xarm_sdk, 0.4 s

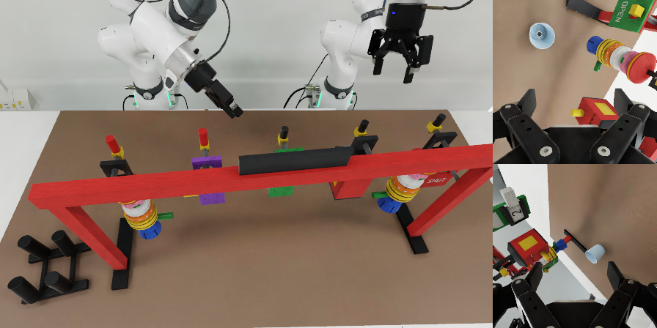R 470 -36 295, 45 68 -58, -67 -17 -72, 87. L 463 334 408, 40 2 -92, 83 41 38, 87. Camera 1047 -42 876, -58 3 -81, 3 100 2
right.set_servo_cartesian([470.1, -36.2, 295.2, -128.6, 22.5, -50.4])
right.set_gripper_position(842)
left.set_servo_cartesian([463.5, 333.6, 408.1, 157.7, 8.3, 112.8])
left.set_gripper_position(843)

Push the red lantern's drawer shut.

right.set_servo_cartesian([426.2, -164.0, 309.3, -148.1, 21.4, -72.9])
right.set_gripper_position(847)
left.set_servo_cartesian([389.6, 390.9, 349.6, 163.6, -3.5, 81.9])
left.set_gripper_position(839)
